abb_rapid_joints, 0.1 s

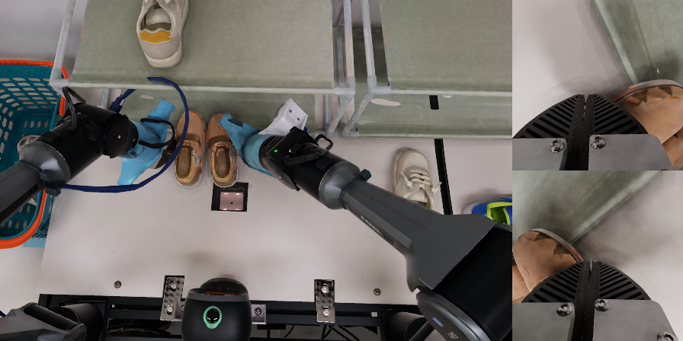R joints 41 106 -63 -4 22 84, 329 7 186, 39 31 -87, -50 -72 -48, 0. L joints -22 96 -54 -3 38 -79, 321 161 180, 23 -12 -96, 85 -46 26, 0. Camera 88 -18 846, 29 0 -96, 3 -100 0
T_ROB_R: MoveAbsJ [41.3,106.0,-62.8,-4.4,21.9,83.9], vmax, fine, tool0;
T_ROB_R: g_MoveTo 0.0;
T_ROB_L: MoveAbsJ [-21.7,96.2,-54.5,-3.2,38.0,-79.0], vmax, fine, tool0;
T_ROB_L: g_MoveTo 0.0;

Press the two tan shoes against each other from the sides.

T_ROB_R: MoveAbsJ [42.2,107.6,-64.0,-3.8,22.0,82.9], vmax, fine, tool0;
T_ROB_L: MoveAbsJ [-22.9,96.7,-54.9,-3.9,38.1,-78.0], vmax, fine, tool0;
